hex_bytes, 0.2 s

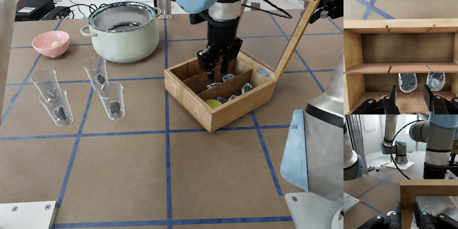R 333 294 621, -80 29 -52, -55 0 84, 24. L 118 454 607, 1 100 0, 84 0 54, 47. Camera 534, -2 71 70, 100 3 0

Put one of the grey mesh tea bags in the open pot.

800800800800800800FFF8068047FC80080080078E
